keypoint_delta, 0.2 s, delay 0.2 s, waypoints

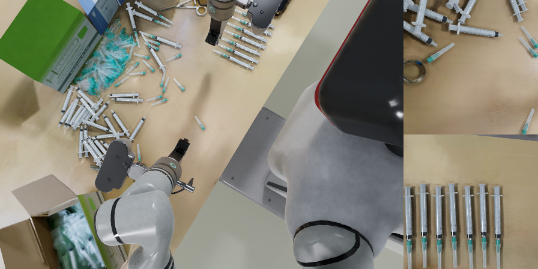R 41 662 300, 0 100 0, -45 0 -89, 13. L -45 657 14, 14 95 28, 43 -31 85, 18. Camera 754, 1 100 9, 100 -1 0

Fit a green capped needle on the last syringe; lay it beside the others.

done
